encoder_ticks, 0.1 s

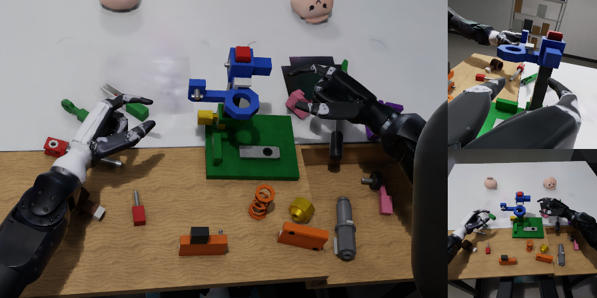R joints -44 -25 31 30 39 -4 21, 545 -69 177, -8 100 -3, 98 8 18, 51, tips -3 89 170, -5 157 186, -16 93 120, -33 96 122, -55 97 120. L joints -29 44 -35 9 -47 -10 1, 506 183 161, 12 -99 7, 99 13 10, 31, tips 0 110 158, 0 164 168, 8 104 106, 27 105 107, 46 109 110. Camera 3 195 849, 53 -16 -83, -9 -99 13
1552,1759,2406,2384,2492,2000,2292,51,-3,89,170,-5,157,186,-16,93,120,-33,96,122,-55,97,120,1721,2552,1651,2148,1511,1933,2062,31,0,110,158,0,164,168,8,104,106,27,105,107,46,109,110

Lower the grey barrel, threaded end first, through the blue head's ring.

1569,1724,2423,2355,2441,1966,2294,58,-3,89,170,-5,156,186,-16,93,120,-33,96,122,-55,97,120,1771,2607,1666,2098,1546,1924,2099,37,0,111,158,0,164,168,8,104,106,27,105,107,46,109,110
